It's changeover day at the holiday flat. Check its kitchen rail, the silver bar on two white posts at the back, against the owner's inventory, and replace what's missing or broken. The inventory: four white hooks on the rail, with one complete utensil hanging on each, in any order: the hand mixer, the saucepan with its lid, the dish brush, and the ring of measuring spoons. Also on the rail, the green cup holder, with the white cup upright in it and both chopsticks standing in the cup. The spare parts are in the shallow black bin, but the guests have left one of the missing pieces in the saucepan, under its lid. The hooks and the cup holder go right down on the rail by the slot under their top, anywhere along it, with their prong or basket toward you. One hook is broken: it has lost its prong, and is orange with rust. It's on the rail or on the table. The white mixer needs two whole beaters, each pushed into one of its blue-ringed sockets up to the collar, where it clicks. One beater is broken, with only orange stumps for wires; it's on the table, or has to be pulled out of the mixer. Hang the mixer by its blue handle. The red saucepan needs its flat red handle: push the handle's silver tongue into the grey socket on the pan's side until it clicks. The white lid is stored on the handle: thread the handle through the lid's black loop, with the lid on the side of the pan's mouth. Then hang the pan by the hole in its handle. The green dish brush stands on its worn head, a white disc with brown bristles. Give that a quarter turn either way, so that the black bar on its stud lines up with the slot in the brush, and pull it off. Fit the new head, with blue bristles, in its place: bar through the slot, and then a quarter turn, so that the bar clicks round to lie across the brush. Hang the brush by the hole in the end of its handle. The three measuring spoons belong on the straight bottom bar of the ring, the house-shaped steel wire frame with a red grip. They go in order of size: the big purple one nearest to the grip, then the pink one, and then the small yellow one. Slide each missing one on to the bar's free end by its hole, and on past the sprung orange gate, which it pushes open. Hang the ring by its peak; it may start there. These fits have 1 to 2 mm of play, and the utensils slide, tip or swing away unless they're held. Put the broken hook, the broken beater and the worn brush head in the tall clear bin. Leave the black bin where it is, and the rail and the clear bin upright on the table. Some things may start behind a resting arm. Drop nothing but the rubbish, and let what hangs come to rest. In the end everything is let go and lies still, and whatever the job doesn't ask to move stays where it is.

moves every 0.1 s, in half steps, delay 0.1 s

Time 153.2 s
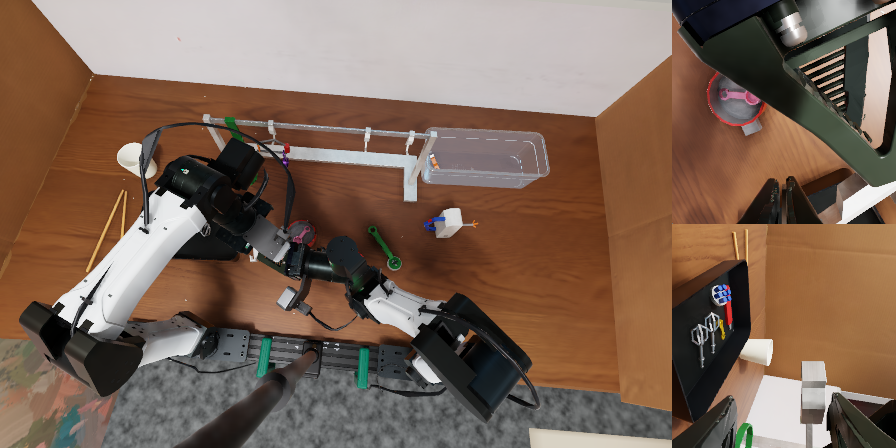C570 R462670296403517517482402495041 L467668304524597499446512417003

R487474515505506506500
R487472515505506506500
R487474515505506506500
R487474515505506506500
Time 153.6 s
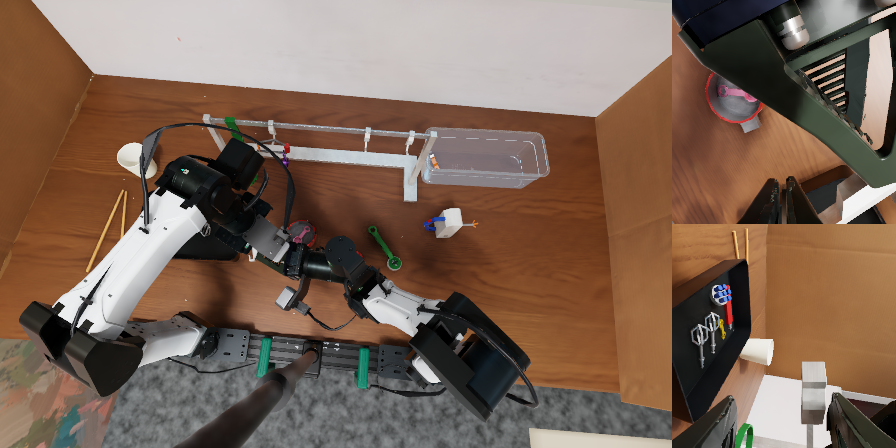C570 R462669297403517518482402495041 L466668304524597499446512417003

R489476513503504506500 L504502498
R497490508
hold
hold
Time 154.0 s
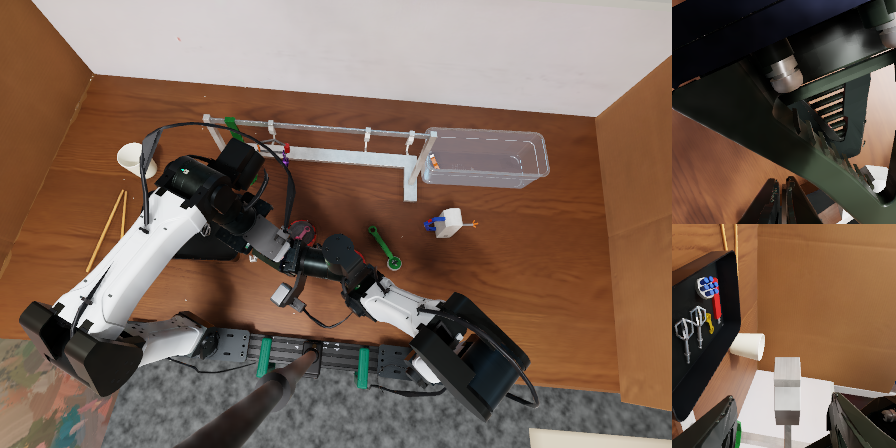C570 R461667298403515520484402494041 L467668304525597499447512416003

hold
R500498502500500502460
R500498502502500500460
R502502500500500500485
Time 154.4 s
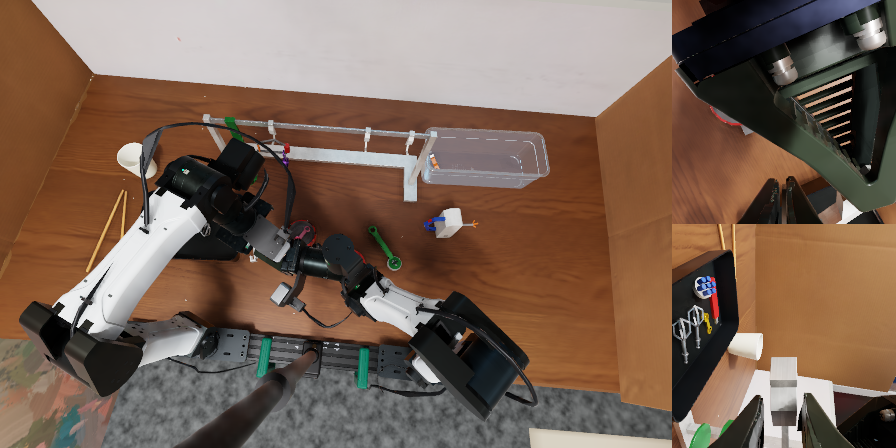C570 R461666298403514520485401493011 L467668304525597499447513416003

R502504500500500498491
R502504500500500498491
R502504500500500498491
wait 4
L500502498500500500514
L500502498500500500508
hold
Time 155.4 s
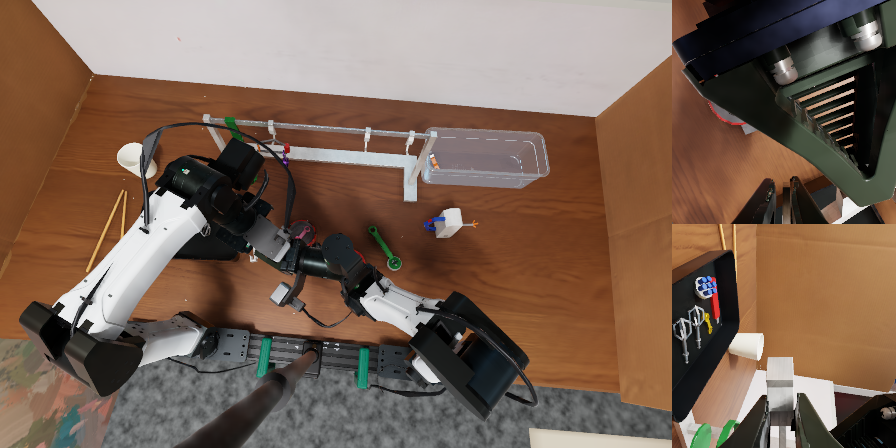C570 R461667298403515520483402495010 L467668304525597499447513416013

R500496498
R500496498 L498502498
R500496500
R502496500
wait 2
L492490503498498500500
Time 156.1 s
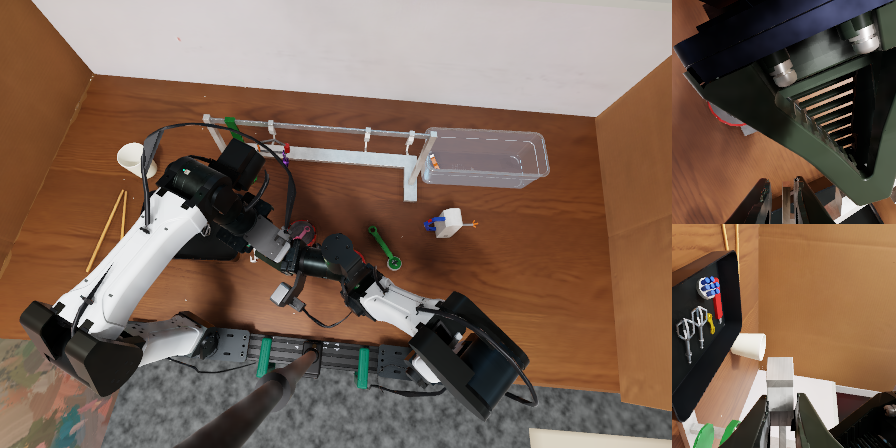C570 R461667298403515520483402494010 L467668303525597499447512416010

L486482505
L485468509496498500500
L487454515
L489442513504502498500
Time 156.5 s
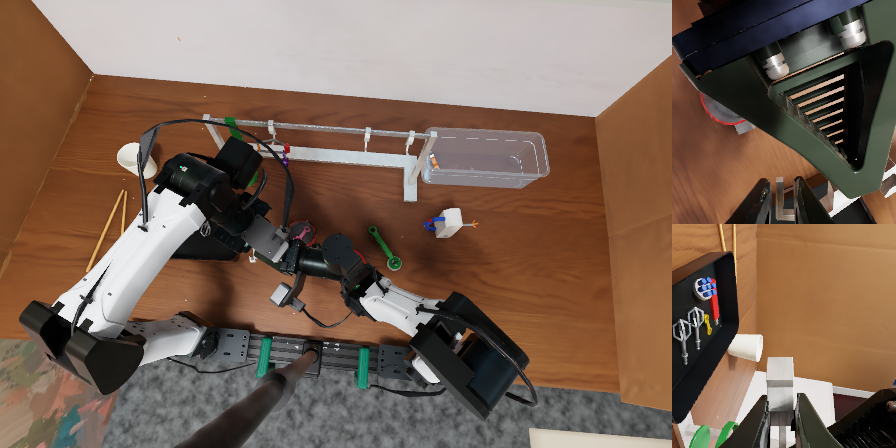C570 R460666298403514519484402493010 L465665302523597495447508415010

L493434511510504495500
L497450510510504495500
L499468512510502497500
L497482510506502497500
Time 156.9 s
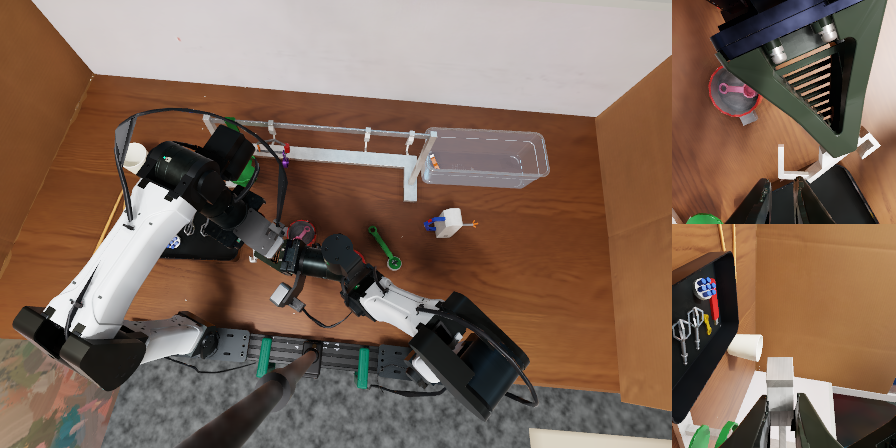C570 R460666298403514519484402493010 L465659303524597497447510416010

L497482510506502497500
L497482510506502497500
L497482510506502497500
L499488508
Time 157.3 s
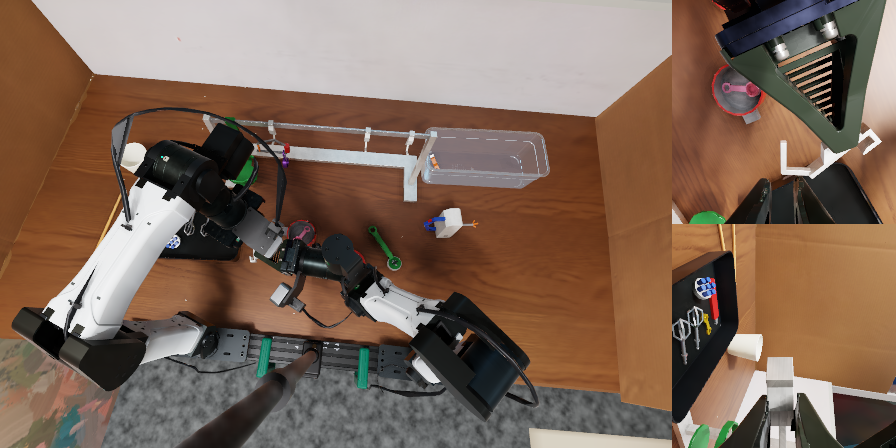C570 R460666298403514519484402493010 L465658303525597498446512417010

L498494504
hold
hold
hold
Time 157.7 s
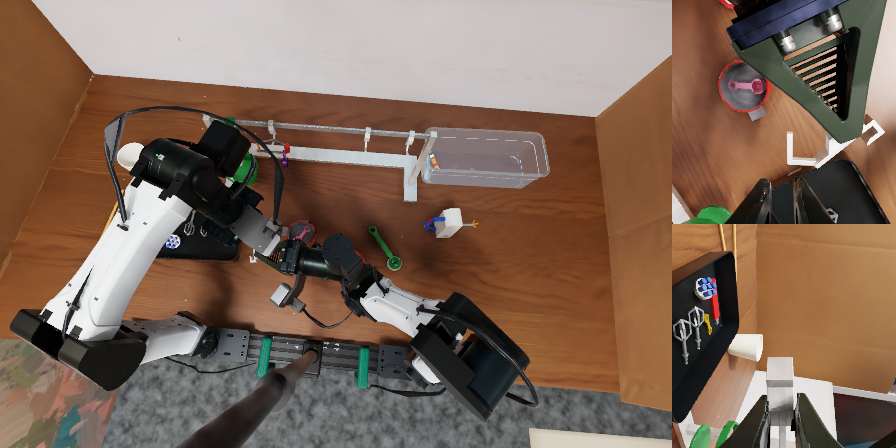C570 R461666298403514519484402493010 L464657304525597499446513417010

hold
hold
R499502516488510501491 L478510502502488496540
R499504530474518502491 L458518506503476490540
R502502562450538507491 L421532517506456479540
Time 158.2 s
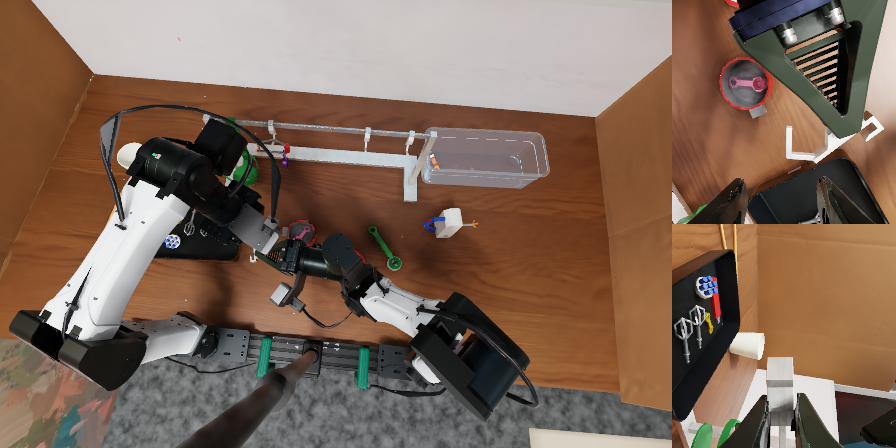C570 R461667299404516522483401498010 L461658305527596501452515414049

R500494588433554512491 L400540529507444471540
R502480612424570523491 L385546539509434465532
R507472624419580532491 L385550541508432459513
R520478625417588538491 L386558545506430455500
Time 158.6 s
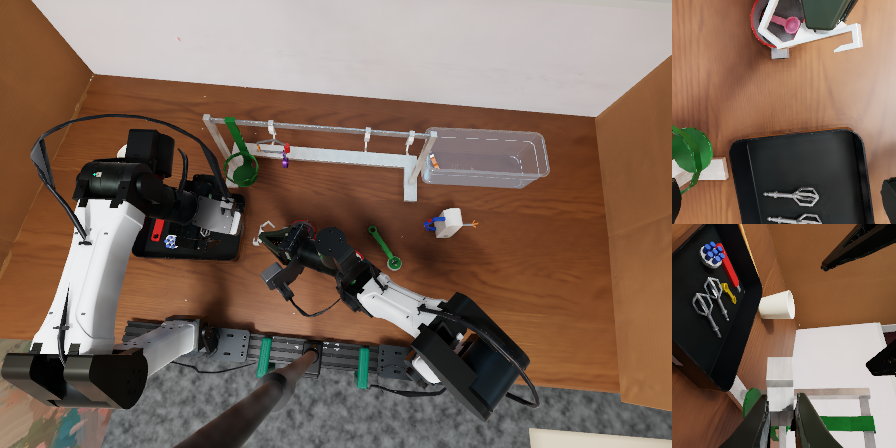C570 R463668313413524543492407537010 L440664315537590523494527404093

R527482622420592544491 L388562547506430451500
R539476617427596553491 L388556551507430449500
R547472612433600558491 L388554553507426447500
R556466603442602566491 L388546553509424445500
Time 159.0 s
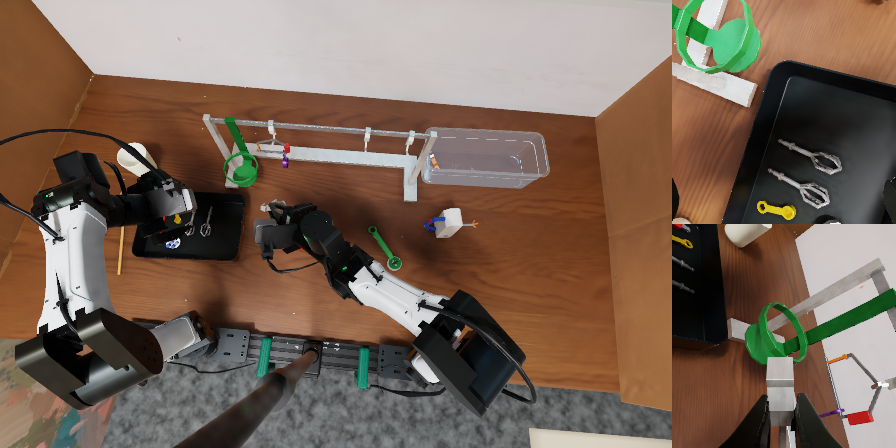C570 R470668329435533568532430564010 L416672327539578549539535415093

R561460595452604571491 L388544551509420441500
R568452584463606576491 L388544551508420439500
R571450576471608579491 L388546551506418435500
R576442563485606580491 L390554546505416429500
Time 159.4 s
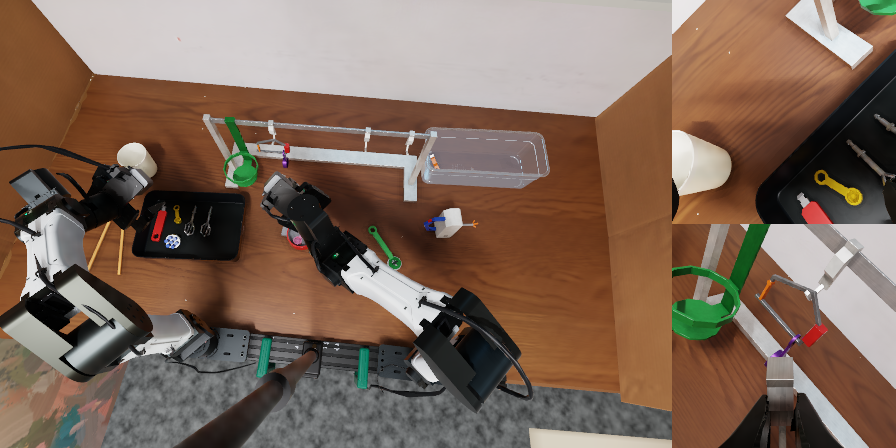C570 R482664341467537587579461547010 L391675340525561575576535445093

R577438553495606581491 L390562544505414425500
R567446556502588570491 L405570541501420424500
R554454565510574559491 L417574540499428426500
R534474567510548539491 L451572537493448442500
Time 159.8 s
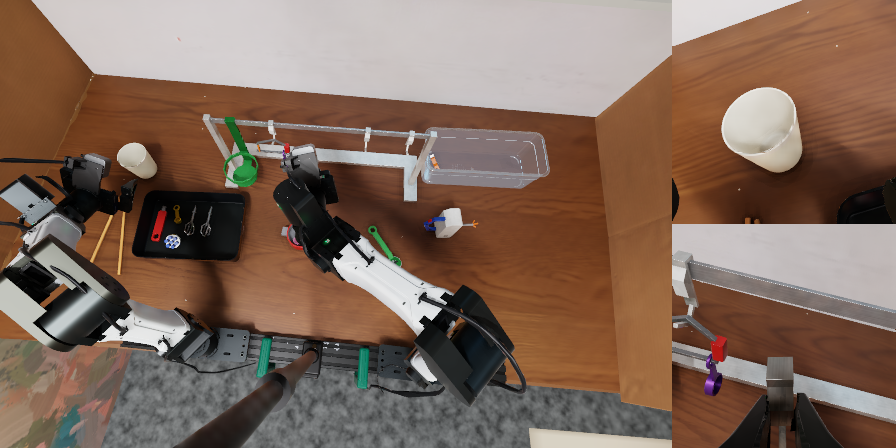C570 R492657347497533594599491506010 L370680352508547588597517482093

R524490568506530524491 L477566532490464459500
R512494547503516512491 L492540523492478477500
R501492530503508508491 L499518516495488488500
R496490518505504506491 L501506512497492494500
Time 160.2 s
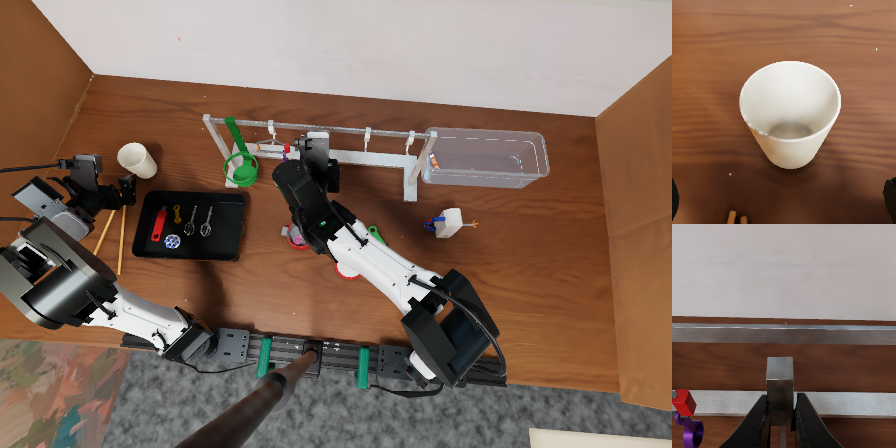C570 R495657353506532595600499494010 L367688354504550586600500496093

R496492516 L501504510
R496494516 L503504510
R496492516 L503504510
R497492514 L503506508
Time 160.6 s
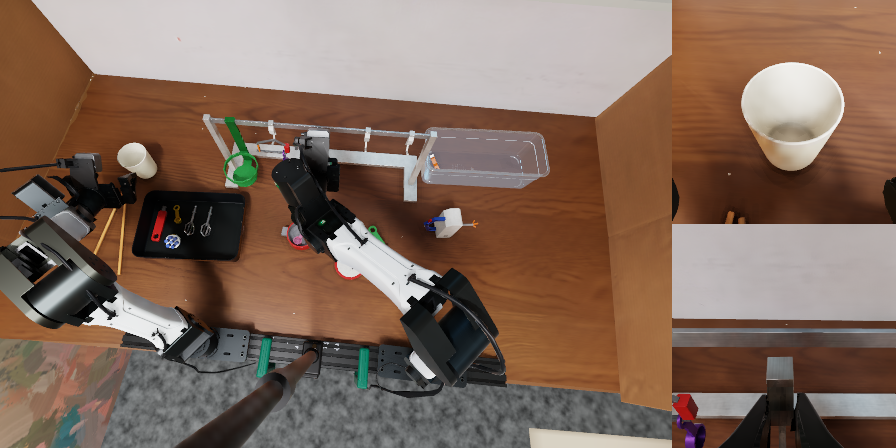C570 R495657354506532595600500494010 L367688355503550586600499497093

R499492510 L500504504
R501494506
R500498502
hold
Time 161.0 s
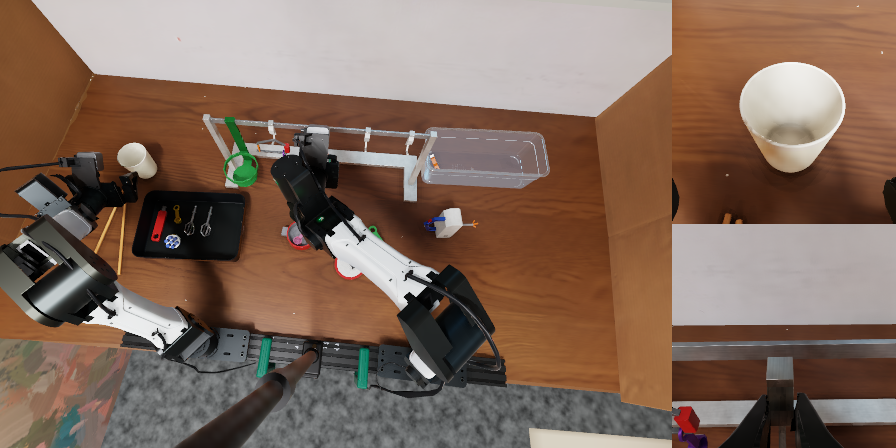C570 R495656356506531595600501493010 L367688355502551586600499498093

hold
R501502516498498500491 L506510518
R503504532496498500491 L509520535
R504506542494496501491 L511530549500502498500
R498510540492492499491 L509534553
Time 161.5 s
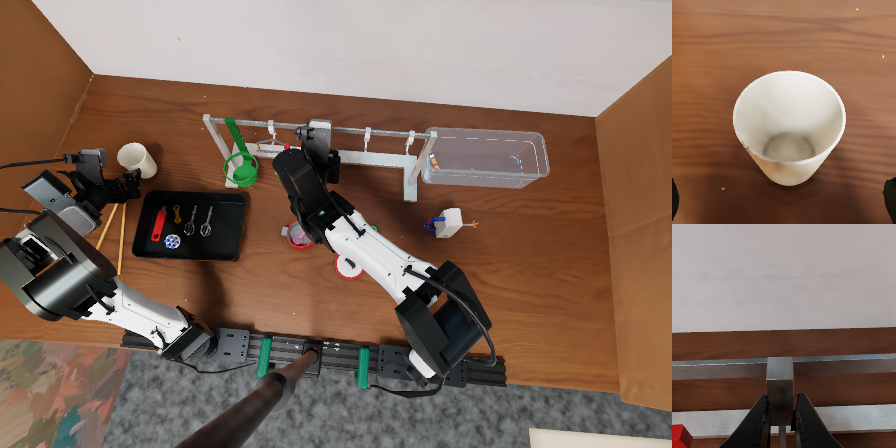C570 R497655360509530595599502490010 L368691361503550587600500496093

R493512531494490499491 L503534554
R488512525496490498491 L501532554
R491532509493490495491 L498526542
R494550499489490493491 L497520532
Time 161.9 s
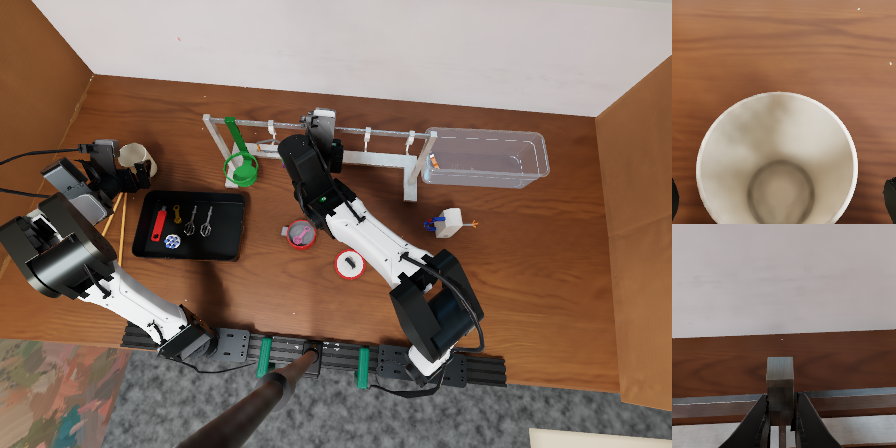C570 R497656365509531595599502490010 L370696370504550586600499496093

R494556499491492493491 L494514525
R496562496491492493491 L496512522
R494552499493492495491 L497510512
R490536501498492496491 L498506504
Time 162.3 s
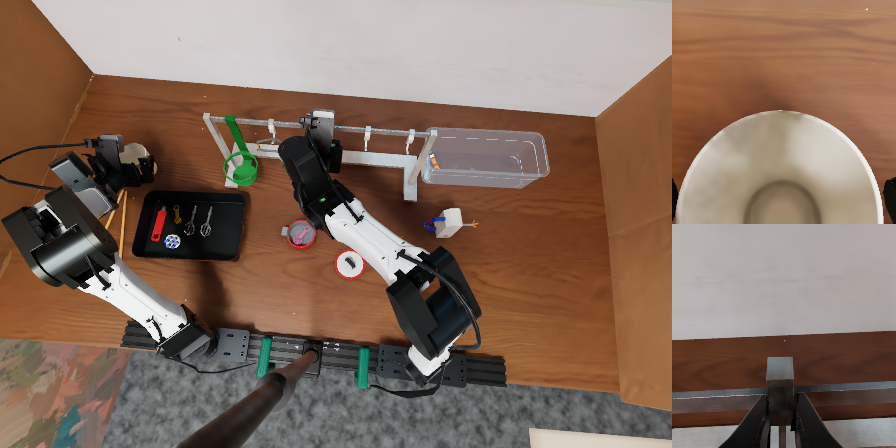C570 R497658365508530595600504491010 L369698374503550586600499497093

R492532501498492496491 L496502500
R494532497495492494491
R495532494493492493491
R495532494493492493491
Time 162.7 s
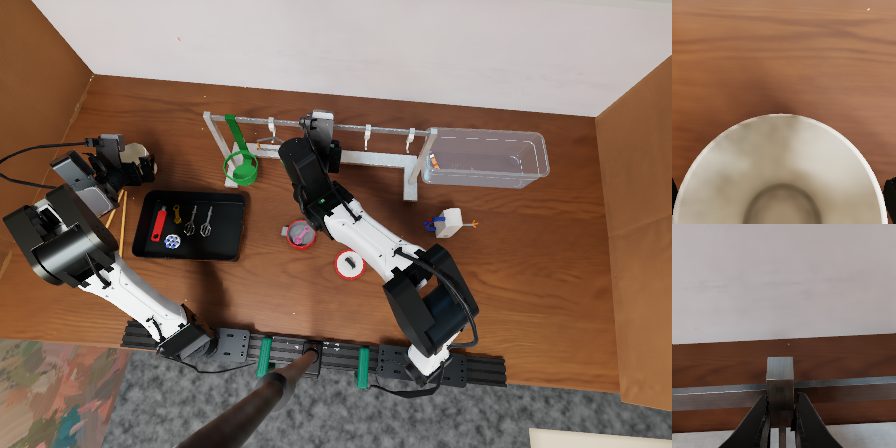C570 R496658366507528596599505491010 L369698374503550586600499497093

R495532494493492493491
R495532494491492493491
R497530494491494493491
R500524496493496495491
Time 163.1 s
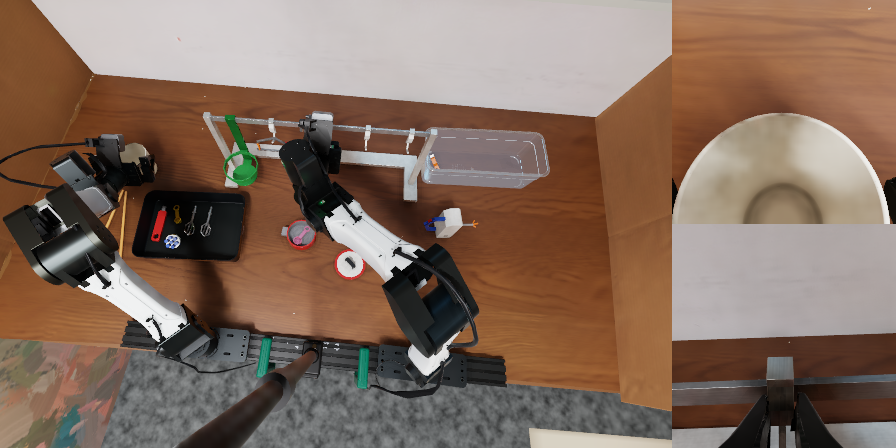C570 R496659366506529596600503493010 L369698374503550586600499497093

R500520498496498496491
R502514500
R502508500
R502506500
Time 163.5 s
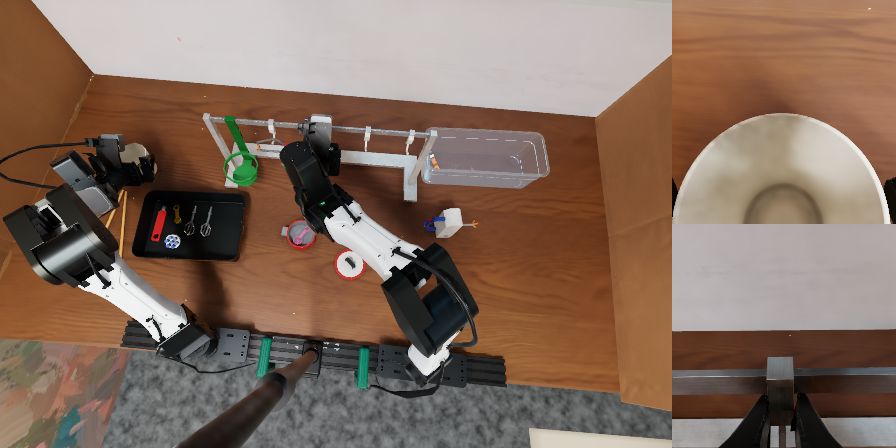C570 R496661365505530595600502494010 L369698374503550586600499497093

R502506500
R502506500
R502504500
R502506500
R502504500
R502504500
R502506500
R502504500
R502504500
R502504500498500500521 L502500500502500500460
R502504500498500500521 L502502500502500500460
R502504500498500500515 L502502500500500498460
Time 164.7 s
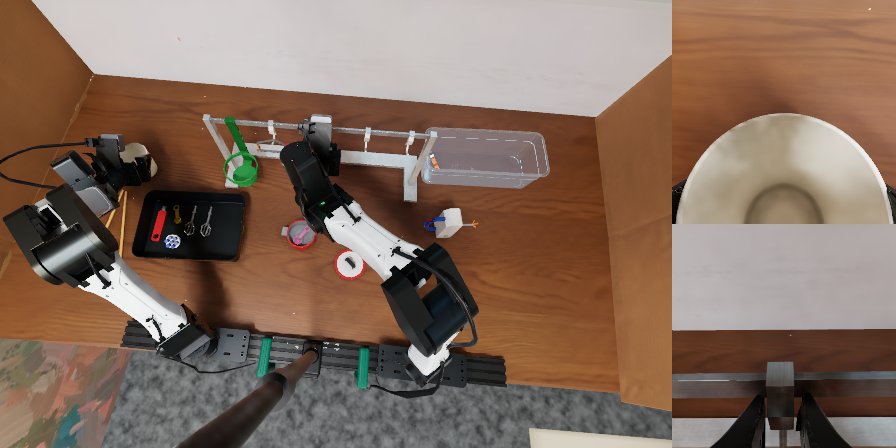C570 R496664366506532594600500494030 L369698375503550587600499497075

R496488498 L502502498500500498460
R492476497 L502502498500500500460
R494476497
R494476497504500504500
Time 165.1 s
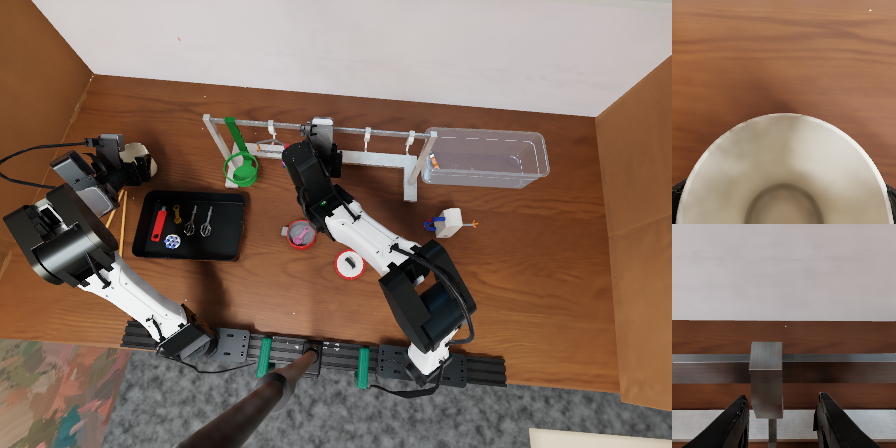C570 R497665366506533594600500494030 L369698375503550587600499497075

R496476498506500503500
R499458484507500505500
R501442468509500507500
R494440440509500507500
R490454419507502505500
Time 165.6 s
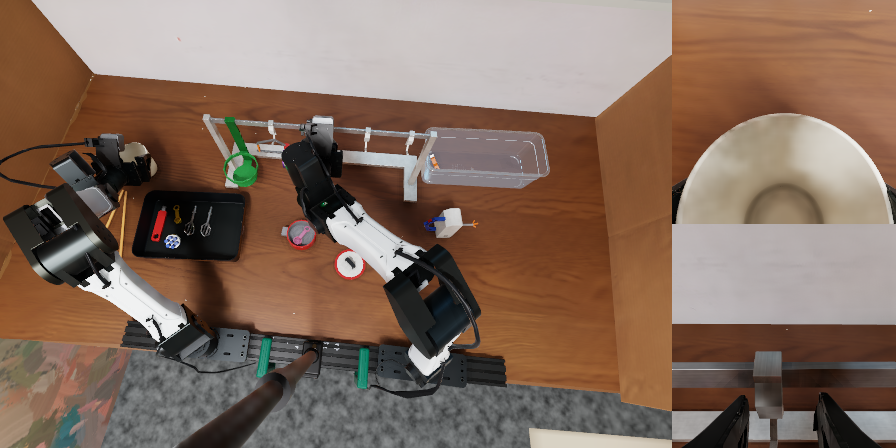C570 R496658362504531595600503495030 L369698375503550587600499497075

R451522428508504497500
R417578445513508493500 L502502498
R402612457515510491500 L502504498
R408636460511512485500
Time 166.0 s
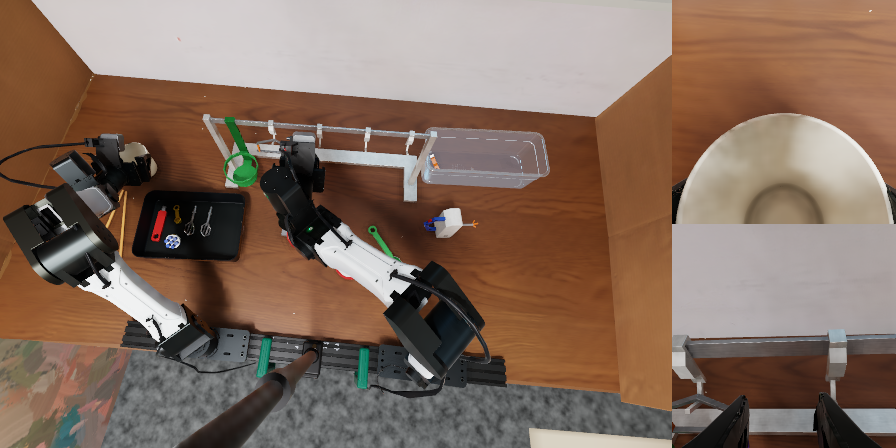C570 R480661352499521598600507499030 L369698375503550587600499497075

R457606490507514485500
R496570520503514486500
R515532527503512490500
R514506523503510494500
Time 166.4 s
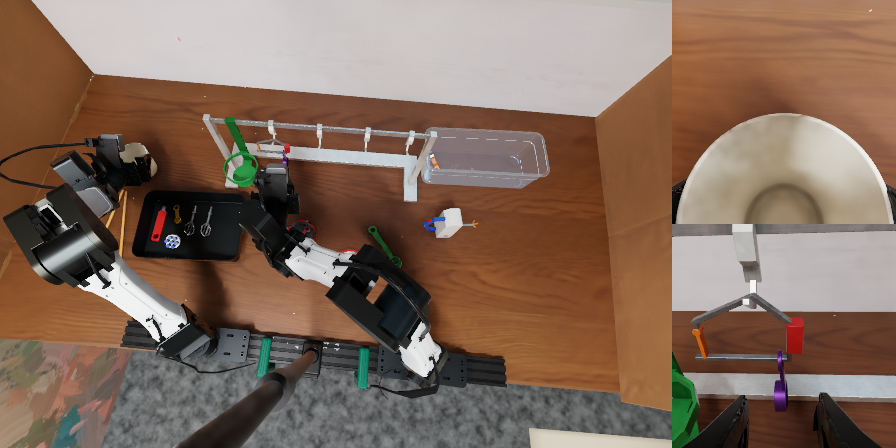C570 R473676351502519598600501497030 L369698375503550587600499497075

R509498513504508496500
R505498510504506498500
R505500510502506498500
R505502510502506498500
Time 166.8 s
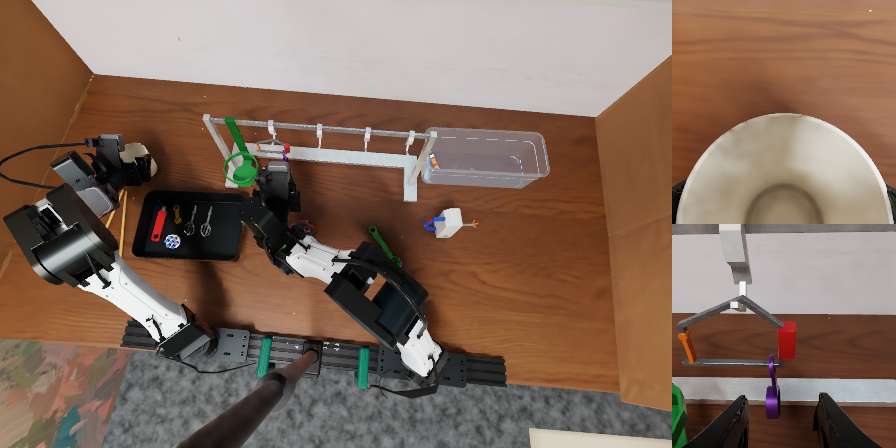C570 R474675352503518598600501496030 L369698375503550587600499497075

R505504508
R507506505
R504502504
hold
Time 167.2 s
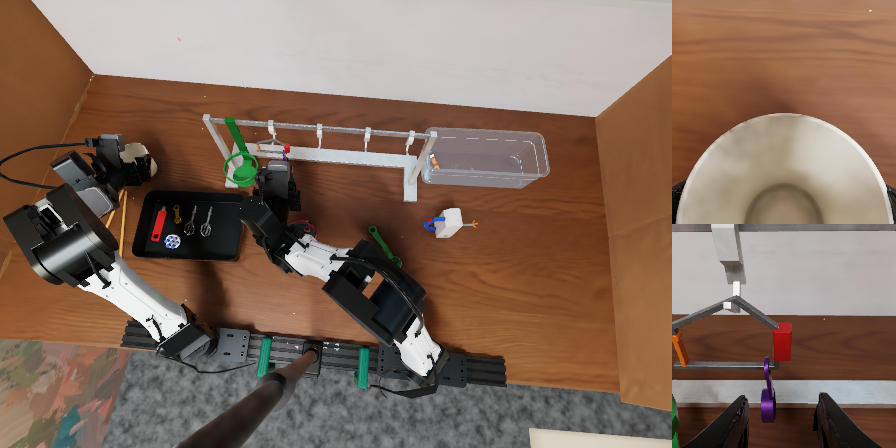C570 R475675353506518598600499494030 L369698375503550587600499497075

hold
hold
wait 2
R500500518502498502500
R500502538
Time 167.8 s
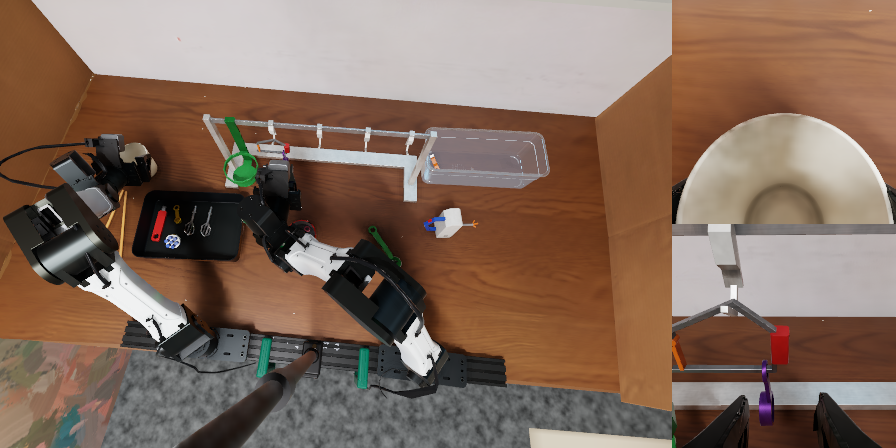C570 R475674354507516598600501493030 L369698375503550587600499497075

R501506554502496502500
R497510558500494500500
R492512545498492500500
R487512533498490498500
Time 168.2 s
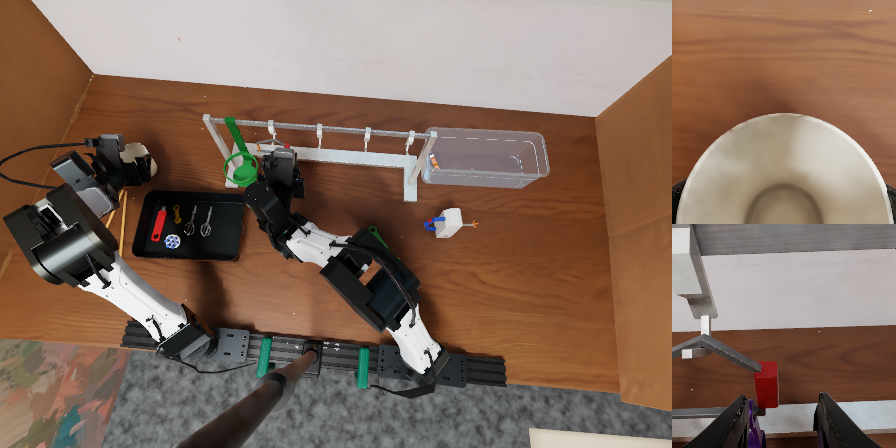C570 R477675363509515598600502491030 L369698375503550587600499497075

R484510524498490498500
R486508521498490500500
R487506515498492500500
R489504507498492500500
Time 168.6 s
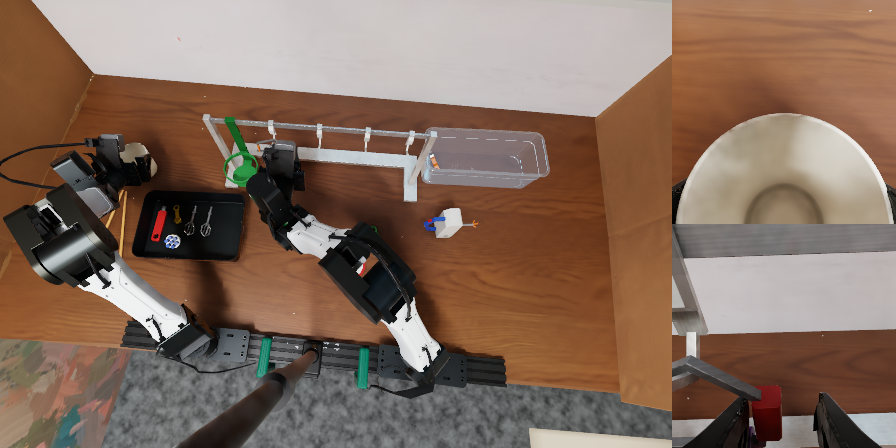C570 R477676367508515599600502491030 L369698375503550587600499497075

R488504501498492500500
R488506499498492498500
R490506499498494498500
R490506499498494498500
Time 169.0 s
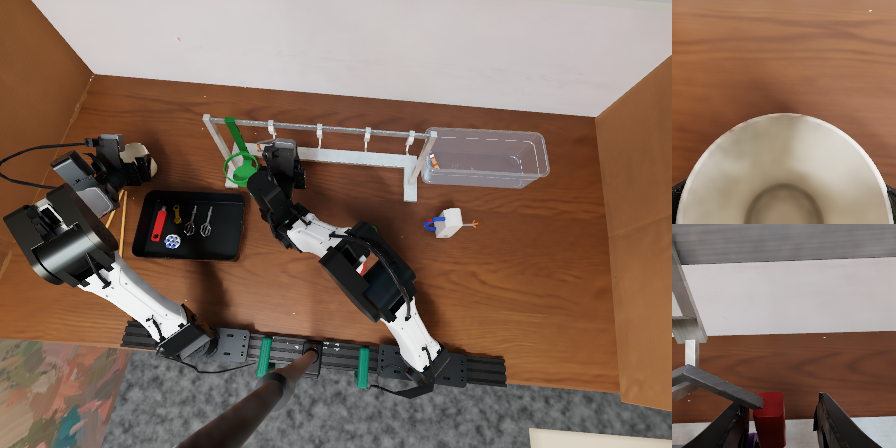C570 R476676367507515599600502493030 L369698375503550587600499497075

R490506499498494500500
R492506499
R496504498
R498504500
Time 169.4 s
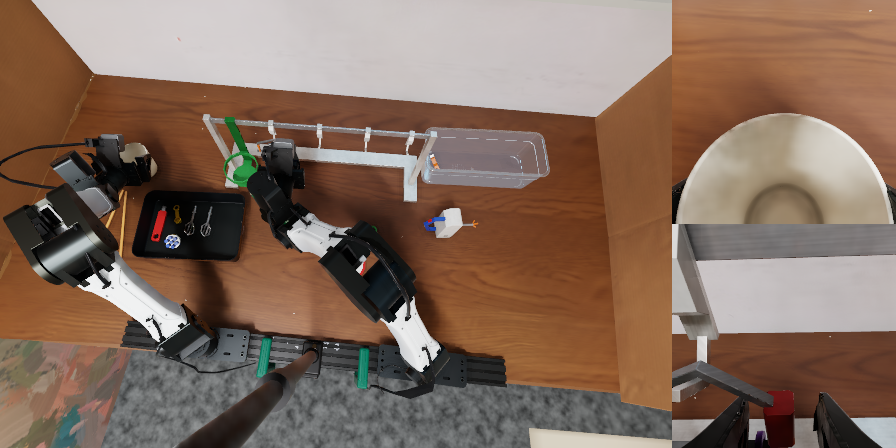C570 R475676367505515599600502495030 L369698375503550587600499497075

hold
hold
hold
R502500500500500500470
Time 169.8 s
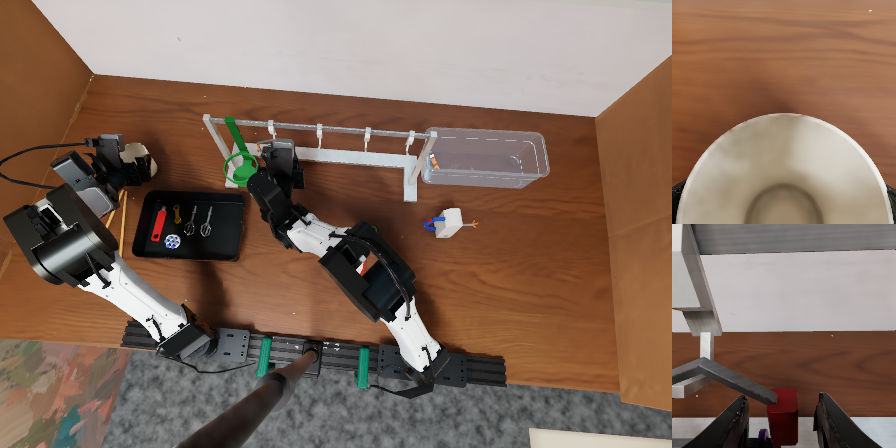C570 R475676367505516599600502495030 L369698375503550587600499497075

R502500500500500500470
R502500500500500500490
R502500500500502500489
R502500500500502500489
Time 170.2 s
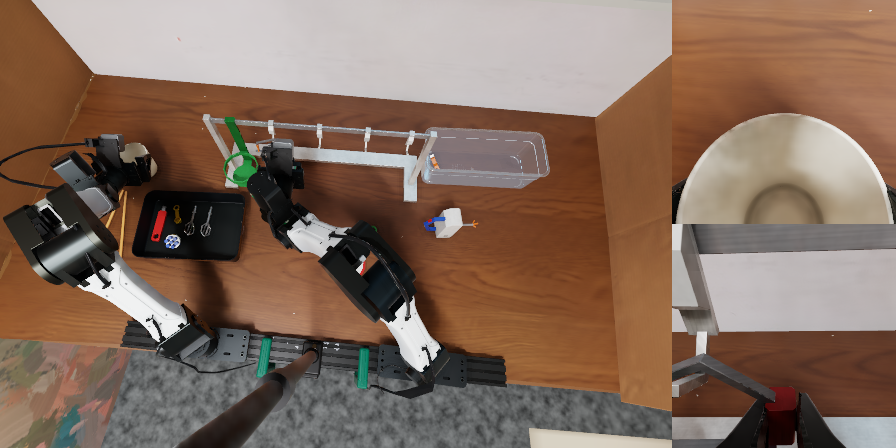C570 R475676367504516599600502495012 L369698375503550587600499497075

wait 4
R495476490502500502490
R492454483504498504490
R494446480
R498438480
R501446486504502504490
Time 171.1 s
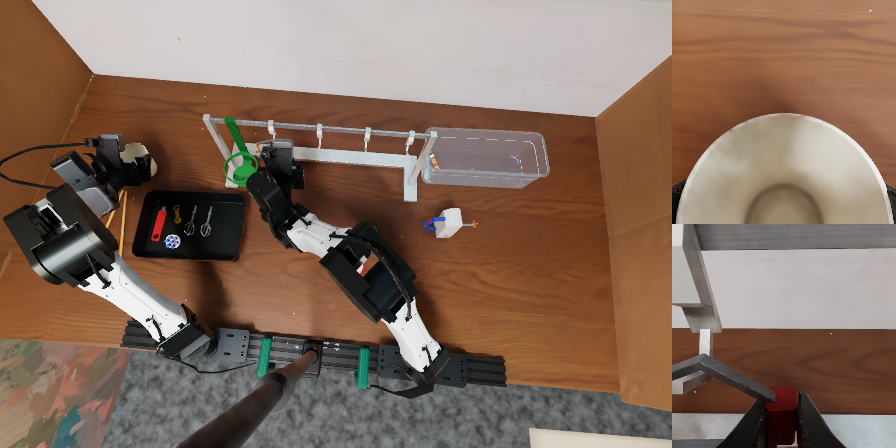C570 R475676367504518598600500496012 L369698375503550587600499497075

R505456491504502504490
R505460493505502506490
R503458494507502505490
R503456494507502505490
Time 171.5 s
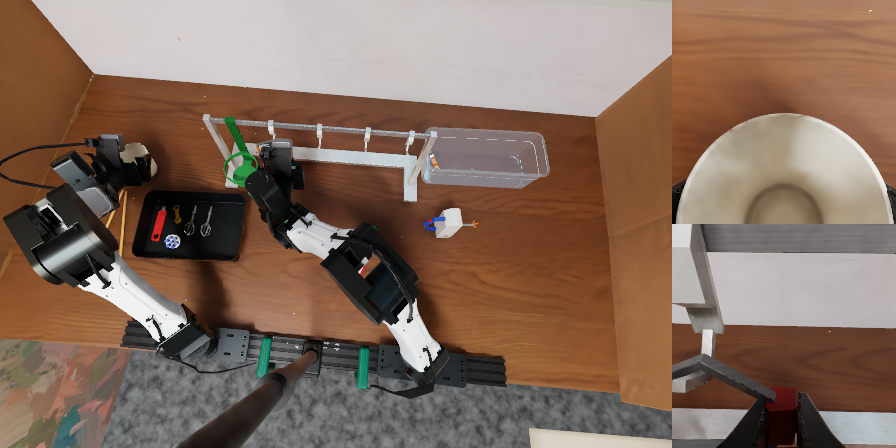C570 R475676366505519598600499496012 L369698375503550587600499497075

R504456496507502507490
R503456494507502507490
R503456494507502507490
R504458496507502505490
R504468496505502506490
R502486496
